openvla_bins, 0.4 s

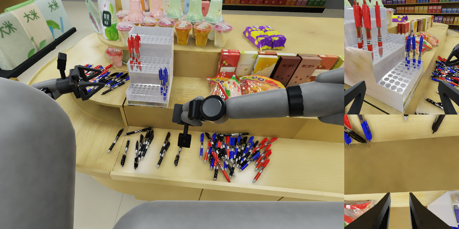R 61 14 663, 8 15 99, -99 -13 10, 22. L -270 -134 631, 93 -27 27, 38 67 -64, 90. Base. Camera 663, 0 -70 -72

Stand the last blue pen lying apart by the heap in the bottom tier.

156 143 137 74 123 134 68 128 128 128 128 128 128 255 128 128 128
